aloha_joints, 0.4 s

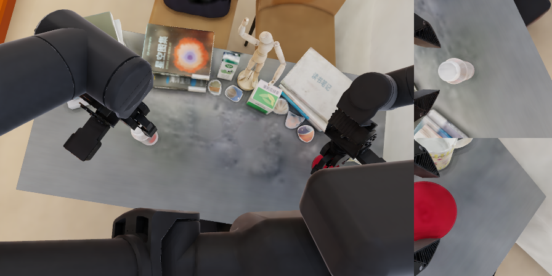R joints -119 -29 154 -128 20 -37 41, 130 -223 104, -39 -23 -89, -53 85 1, 87. L joints 10 137 5 -132 -55 -54 -4, 254 332 239, -5 4 -100, 59 81 0, 65. Camera 136 190 883, 12 -5 -99, -1 -100 5
[0.169, 2.396, 0.079, -2.309, -0.967, -0.943, -0.063, 0.60, -2.070, -0.499, 2.688, -2.226, 0.345, -0.652, 0.718, 0.80]

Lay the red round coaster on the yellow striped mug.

[0.169, 2.396, 0.079, -2.309, -0.967, -0.943, -0.063, 0.61, -2.114, -0.476, 2.647, -2.156, 0.585, -0.906, 0.628, 0.74]
